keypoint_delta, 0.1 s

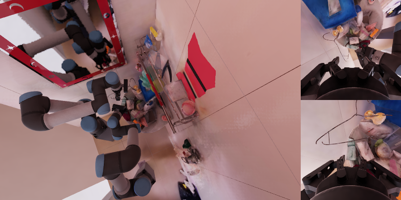R -242 1450 347, 10 80 60, 98 3 -20, 47. L -230 1214 402, -2 100 0, 3 0 -100, 85. Camera 1527, 0 96 27, 100 0 0

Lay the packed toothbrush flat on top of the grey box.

R499510501504500498496500500 L500500500500500495500500504
